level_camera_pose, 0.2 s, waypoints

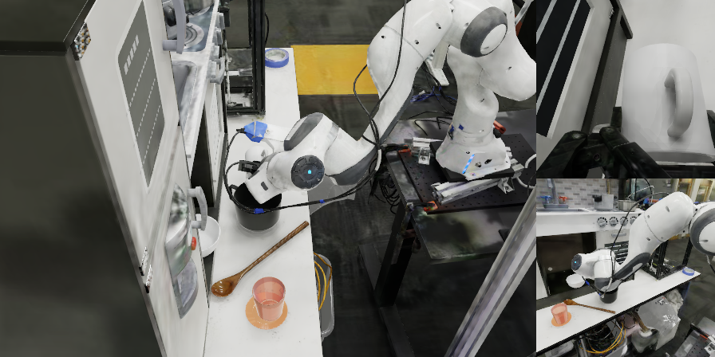R -28 931 977, -31 64 70, 94 33 11, 68. Camera 1069, 0 70 71, 100 0 0
R493733494469564570594533511068

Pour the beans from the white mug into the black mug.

R492733493469551580593532516028
